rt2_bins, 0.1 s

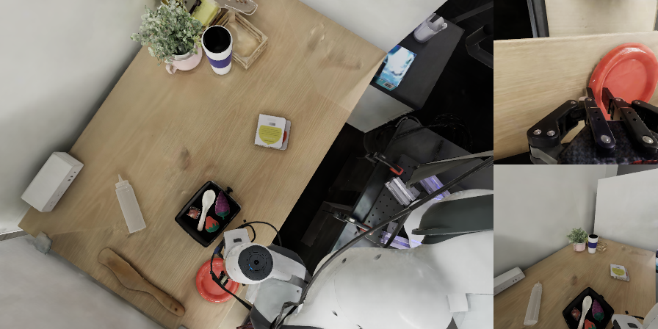R 456 436 18, 4 35 -94, 9 93 35, 19. Camera 537 194 902, 4 -7 -100, -86 -51 0

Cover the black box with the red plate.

0 128 128 128 128 128 128 254
